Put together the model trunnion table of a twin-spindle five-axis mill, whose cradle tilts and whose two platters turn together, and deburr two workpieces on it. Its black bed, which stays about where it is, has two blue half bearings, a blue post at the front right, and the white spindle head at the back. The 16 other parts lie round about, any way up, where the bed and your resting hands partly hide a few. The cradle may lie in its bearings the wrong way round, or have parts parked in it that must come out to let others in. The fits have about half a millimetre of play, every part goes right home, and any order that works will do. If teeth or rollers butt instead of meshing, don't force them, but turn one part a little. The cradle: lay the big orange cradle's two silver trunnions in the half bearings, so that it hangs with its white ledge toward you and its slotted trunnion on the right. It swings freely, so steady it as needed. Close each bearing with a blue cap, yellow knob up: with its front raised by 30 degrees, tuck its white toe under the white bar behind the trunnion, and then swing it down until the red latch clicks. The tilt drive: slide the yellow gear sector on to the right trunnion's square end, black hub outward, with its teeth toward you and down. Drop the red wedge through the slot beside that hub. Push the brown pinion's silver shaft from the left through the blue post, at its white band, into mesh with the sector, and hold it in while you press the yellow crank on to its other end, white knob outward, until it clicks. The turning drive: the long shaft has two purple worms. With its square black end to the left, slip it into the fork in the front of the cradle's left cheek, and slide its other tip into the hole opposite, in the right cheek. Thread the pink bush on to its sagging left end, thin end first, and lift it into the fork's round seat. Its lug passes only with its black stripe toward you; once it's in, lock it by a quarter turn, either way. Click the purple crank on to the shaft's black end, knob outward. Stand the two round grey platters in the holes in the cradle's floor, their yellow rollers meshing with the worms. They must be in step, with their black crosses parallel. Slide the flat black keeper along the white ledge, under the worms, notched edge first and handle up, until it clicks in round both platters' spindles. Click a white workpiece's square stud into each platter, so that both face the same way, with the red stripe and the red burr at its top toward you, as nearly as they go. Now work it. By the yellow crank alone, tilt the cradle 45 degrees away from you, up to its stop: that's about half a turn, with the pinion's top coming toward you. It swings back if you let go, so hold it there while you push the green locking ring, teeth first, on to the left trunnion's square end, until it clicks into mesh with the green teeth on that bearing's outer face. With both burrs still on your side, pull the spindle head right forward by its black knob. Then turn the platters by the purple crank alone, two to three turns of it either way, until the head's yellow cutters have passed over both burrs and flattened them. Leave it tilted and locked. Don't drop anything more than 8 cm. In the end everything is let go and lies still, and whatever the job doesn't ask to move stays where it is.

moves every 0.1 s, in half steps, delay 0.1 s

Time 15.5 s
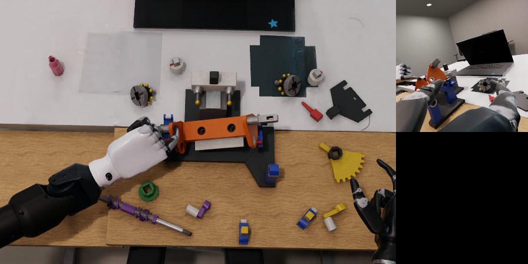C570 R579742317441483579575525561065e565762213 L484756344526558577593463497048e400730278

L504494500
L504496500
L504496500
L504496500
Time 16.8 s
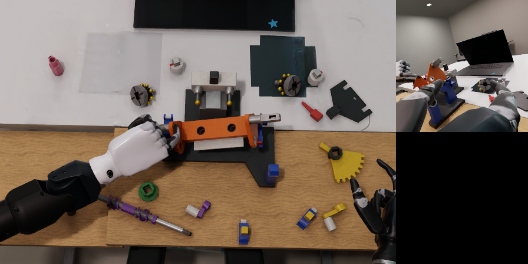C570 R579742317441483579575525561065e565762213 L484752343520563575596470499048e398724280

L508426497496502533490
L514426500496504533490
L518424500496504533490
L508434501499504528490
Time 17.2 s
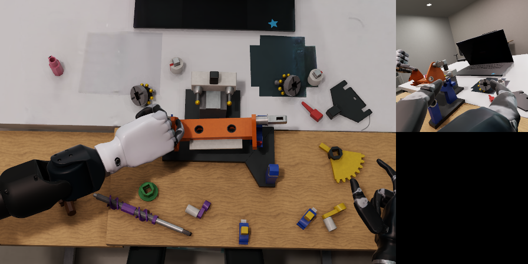C570 R579742317441483579575525561065e565762213 L485742343505572570600493500048e398711288

L500440502503504524490
L495464505504500514490
L497474508504498503490e501470506
L497482508e498480502
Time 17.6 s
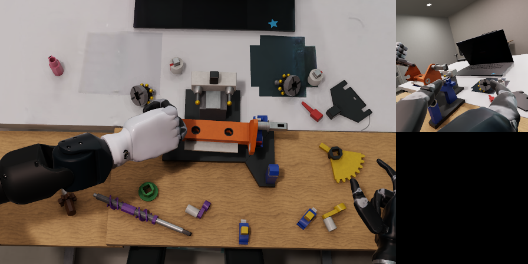C570 R579742317441483579575525561065e565762213 L485736342495573568600508498048e400702292

L497486506
L499486506
L499486506
L500488504
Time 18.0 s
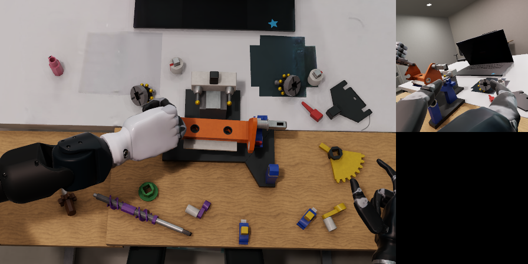C570 R579742317441483579575525561065e565762213 L485735342495572569600509499048e400700293

L500492502
hold
hold
hold
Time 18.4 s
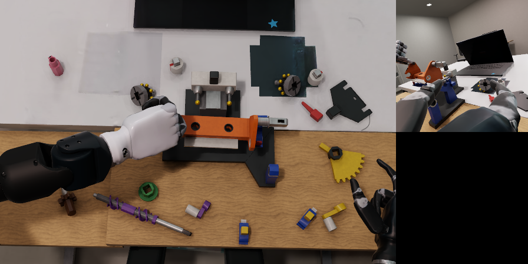C570 R579742317441483579575525561065e565762213 L485734342495572569600508499048e400699293

L500508502500500502490
L504516503500500504490
L506522503499500506490
L506526503499500506490e515492510
L506526501e511494509
L506524501500500500490
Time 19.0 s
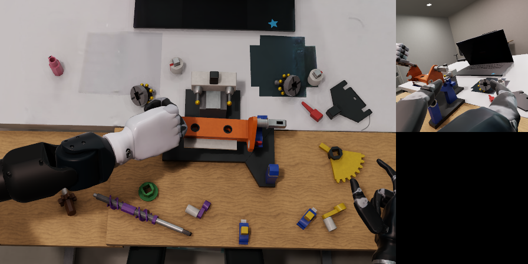C570 R579742317441483579575525561065e565762213 L485737343493572569599510500048e401699293

L506524499500500496490
L504528498
L500526498498502496490
L500526496500502496490
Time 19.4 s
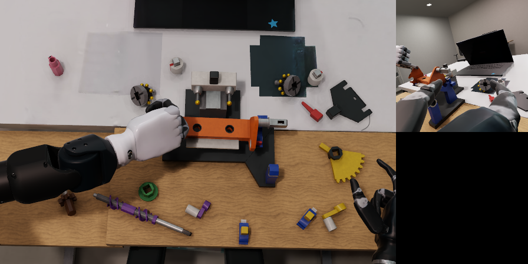C570 R579742317441483579575525561065e565762213 L486740343495572569600508500048e402701293

L498522498500500496490
L498524496498500496490
L498518498
L500512498
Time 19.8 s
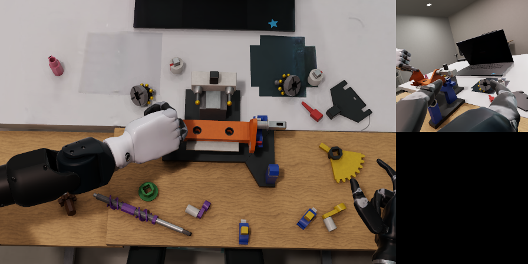C570 R579742317441483579575525561065e565762213 L485743343497572569600505499048e401703292

L500508498
L500506498
L500506498
L500506500
L500506500
L502504498
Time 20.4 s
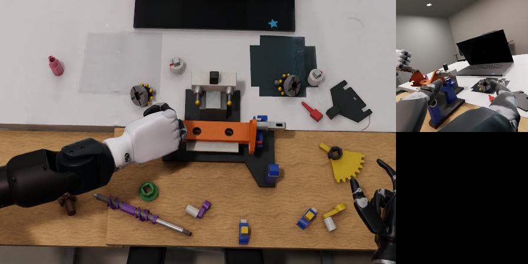C570 R579742317441483579575525561065e565762213 L485744343497572569600505499048e401704292

hold
hold
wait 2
L500514502
L498528504
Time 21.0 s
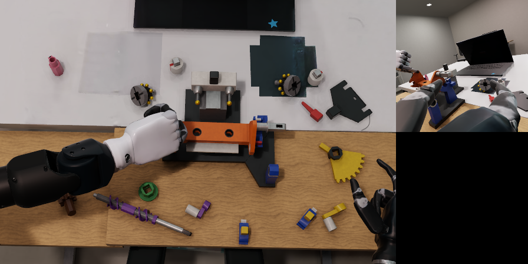C570 R579742317441483579575525561065e565762213 L485744343497572569600505499048e401705292

L500536502500500496490
L500540500
L502528498
L502526496
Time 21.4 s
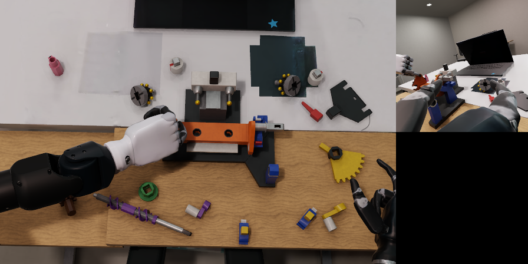C570 R579742317441483579575525561065e565762213 L485750344498572570600503500048e402708291

L500526498
L502526498
L502520496
L502520496
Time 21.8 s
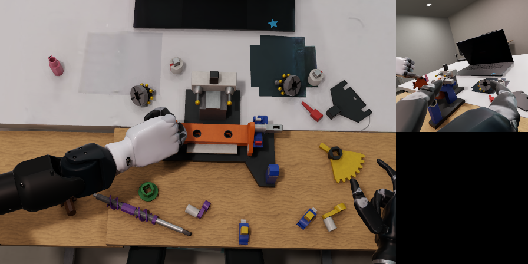C570 R579742317441483579575525561065e565762213 L485752345498571570600503500048e402710291

L503522496
L503520494
L501520494496502500490
L499522494496502498490
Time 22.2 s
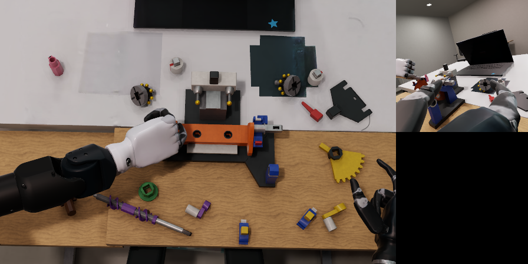C570 R579742317441483579575525561065e565762213 L485754345499571570600502500048e402711291

L501520494
L501518494
L501516494
L501516494
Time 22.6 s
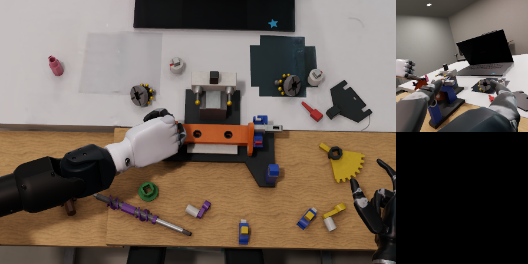C570 R579742317441483579575525561065e565762213 L485754345500571570600501499048e402712290

L501516494
L501516494
L501516494
L501516494
L501516494
L501510494
L501504494495500505490
L501502492495500505490
L503504490497502504490
L501510492
L501516490
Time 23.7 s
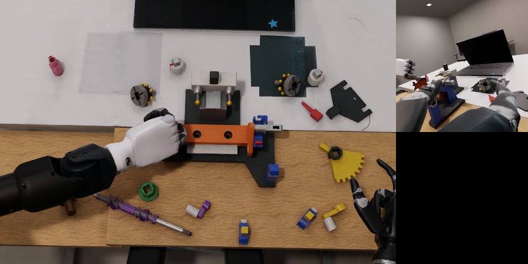C570 R579742317441483579575525561065e565762213 L485754345499572570600502500048e402711291

L501522492
L499524494496502500490
L499522492
L501520490
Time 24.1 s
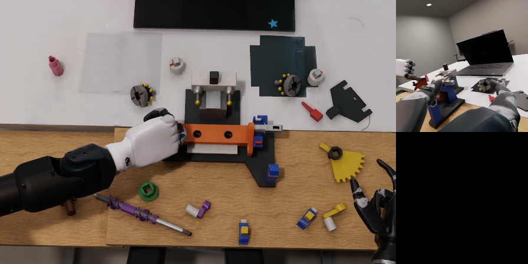C570 R579742317441483579575525561065e565762213 L485754345500571570600501499048e402712290

L501520492
L501520492
L501520490
L501520492
L501520492
L501520492
L499512492497500504490
L497506492499500506490
L499500492499502506490
L495498493499500508490
L495502491499500506490
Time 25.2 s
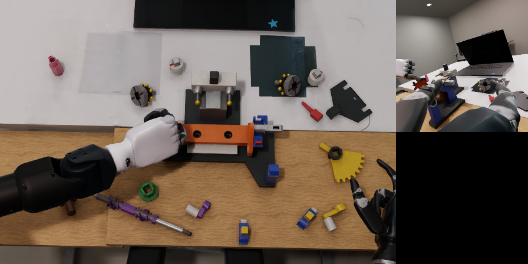C570 R579742317441483579575525561065e565762213 L485754345499571570600502500048e402711290

L498508486
L500508486
L499506488
L501506490
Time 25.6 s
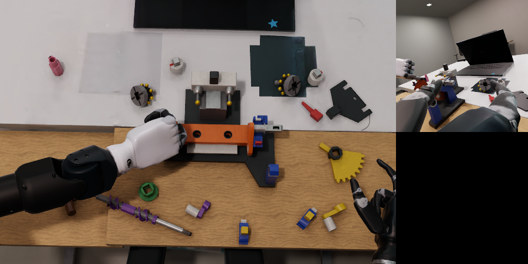C570 R579742317441483579575525561065e565762213 L485754345497571570600503501048e402711291

L501506490
L501506488
L501506488
L501506490
L501506490
L501506490498502500490
L501506492500502498490
L503506492
L503508490
L501512492
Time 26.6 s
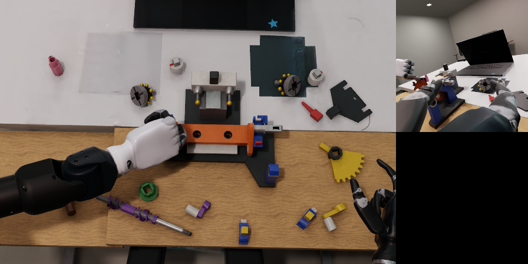C570 R579742317441483579575525561065e565762213 L485754344497570571600503501048e402712290

L499514494498500500490
L498516498
L496518500
L494522501
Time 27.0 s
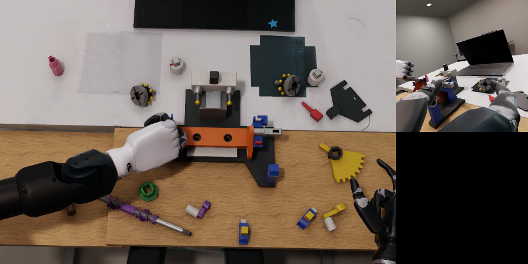C570 R579742317441483579575525561065e565762213 L485755344498571571600503500048e402712290

L494518501
L496516498
L498512498
L498512496
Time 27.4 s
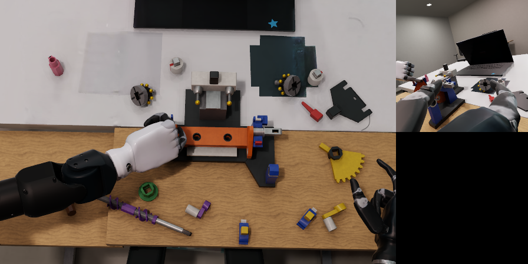C570 R579742317441483579575525561065e565762213 L485756344498570571600502500048e402713290

L498514496
L496514498
L498512498
L498510496
L500508496
L500508496
L498506498
L498504498
L500504498500500502521
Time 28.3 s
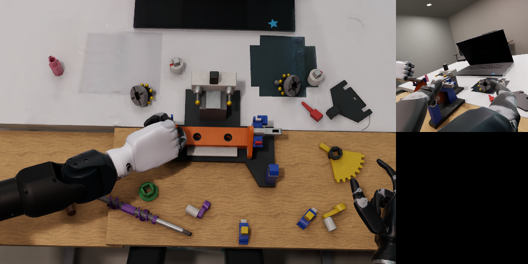C570 R579742317441483579575525561065e565762213 L485756344499570571600502500048e402713290

L500506498500500502521
L498504498498500502511
L498492504
L499484510
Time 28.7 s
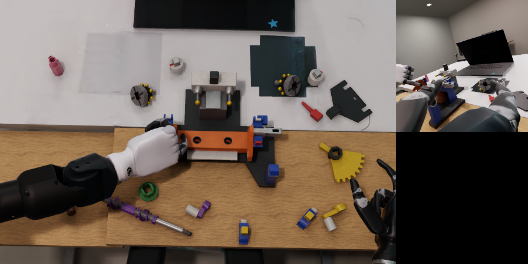C570 R579742317441483579575525561065e565762213 L484759342498572570600504499058e402714290

L499488508
L500492504
R460500483499476472486 L499476488
R419498465497452444486 L499458472
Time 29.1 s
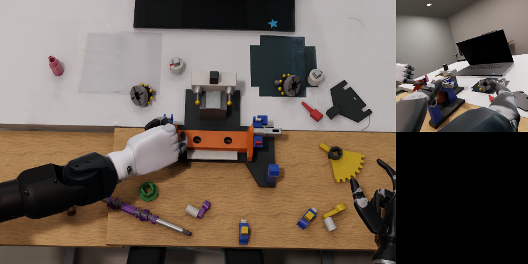C570 R577742317439485578574522563063e567762213 L484758342497572570600504500058e402713289

R404504453498442432482 L480444468488492485500
R407512449498440430487 L460442473477484473500
R407532451496440432491e604450495 L431442482461472462500
R410546455498442432500e590452513 L413446482448466454500
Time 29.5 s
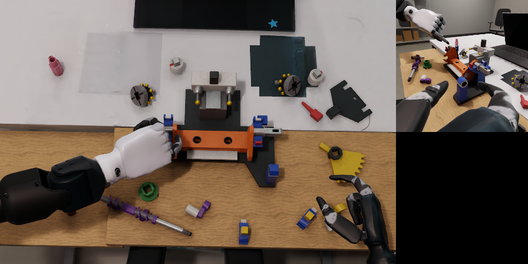C570 R558743309415519549549496587038e583756209 L480748336502581559599492508059e395709286

R408566457498444434500 L406446487446462450500
R408574459499444438500 L404448489446460450500
R411580462497446442500 L404458487446462450500
R415578466497450446500 L402466486446462450500
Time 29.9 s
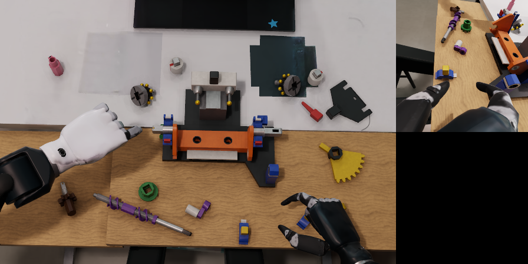C570 R540757300420558516508485598036e594750213 L465738333524594525586468540059e382702274

R433558482500470468500 L400480486444462452500
R449540494501486490500 L400488486444462454500
R474522499 L401498484442460453500
R486508500e479514496 L401504484442460453500e468490435
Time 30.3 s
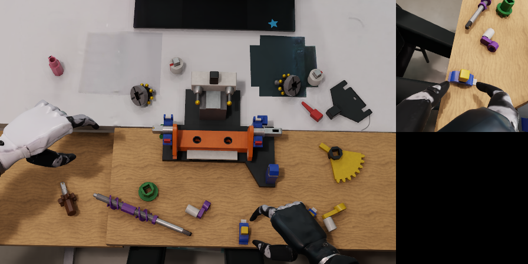C570 R529768296432573501487487598036e594750220 L448732329554584496558466574059e372697262

R497498504e485510496 L399510482442462453500e474492439
L401512480440462453500
L434514488465476476500
R500502496 L469514494490492497500
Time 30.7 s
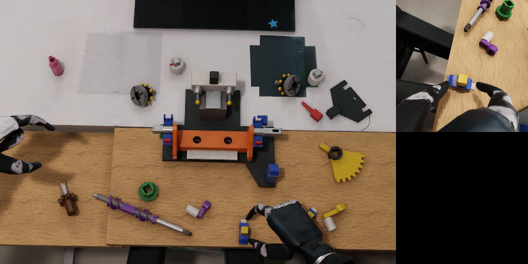C570 R528768297431573501487485598036e592751220 L430732327581557485528485595059e368694252

L498504496
hold
hold
hold
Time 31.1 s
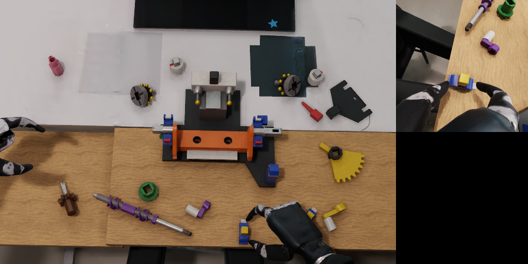C570 R528769296431573501487486598036e592751220 L428733327582556486526486596059e367693250

R492506501
R482510500
R482508502
R484506504
R493504505502500500467
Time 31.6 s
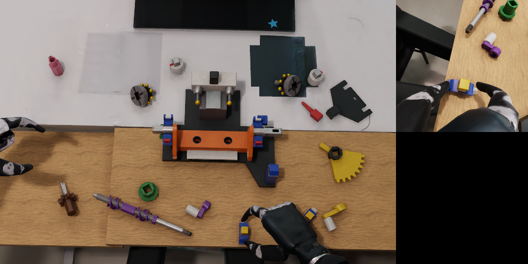C570 R525770296432573501486486598036e590753220 L428733327582556486526486596059e367693250

R497500504502500500467
R498498504502502502492
R498496504500502502492
R500496504500500502492
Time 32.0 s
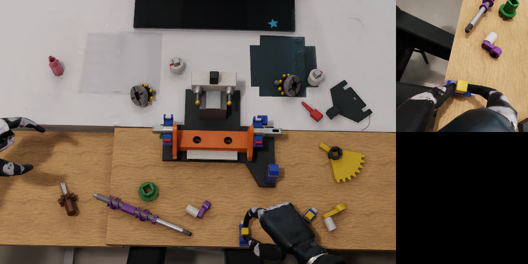C570 R525771297432573501486486598013e589753220 L428733327582556486526486596059e367693250

R502482504
R504468502
R504452503
R504444503e496500515
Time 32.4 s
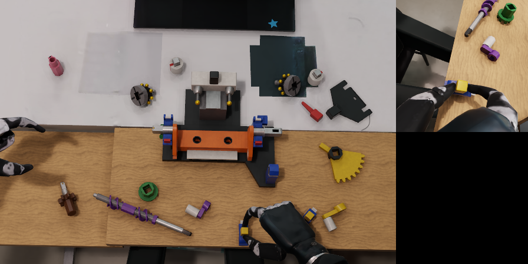C570 R525768296431572500486487598013e590753221 L428733327582556486526486596059e367693250

R502462504e493504509
R501482506
R498496502
hold
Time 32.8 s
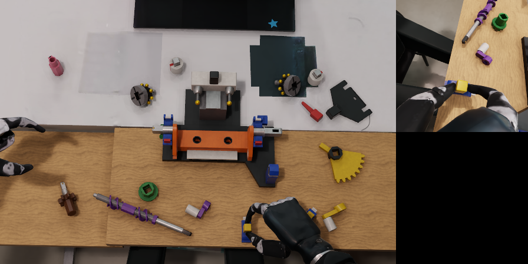C570 R525762297431572501486486598013e589752224 L428733327582556486526486596059e367693250

hold
R479468541492502499491
R455436580484502498491
R435400609488498501491
R429390615490496503491e418464673
R429396613488494503491e398458659
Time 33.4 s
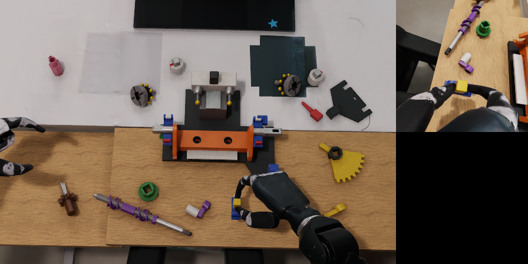C570 R519753310432573492488501599013e582750244 L428733327582556486526486596059e367693250

R423398612487498506491
R410420606482498504491
R399440599478498505491
R388478588472496503491
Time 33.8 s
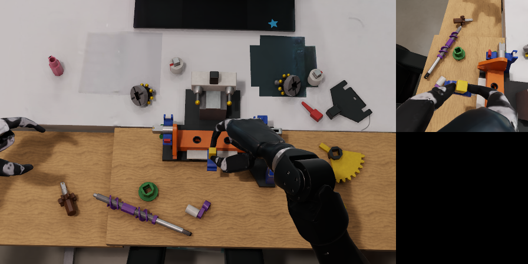C570 R506740330431570481488514598013e564740269 L428733327582556486526486596059e367693250

R377500581468496504491
R406512556476496503491
R437512532488496501491
R472516518
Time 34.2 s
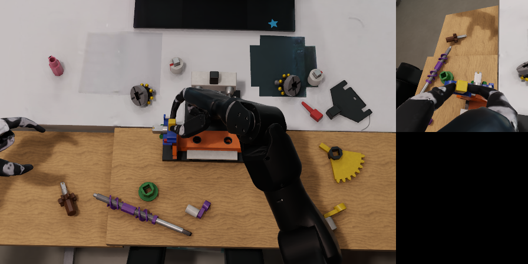C570 R488743343431565468486532594013e547729282 L428733327582556486526487596059e367693250

R489522511498500500491
R497514504
R496504500
R498496500
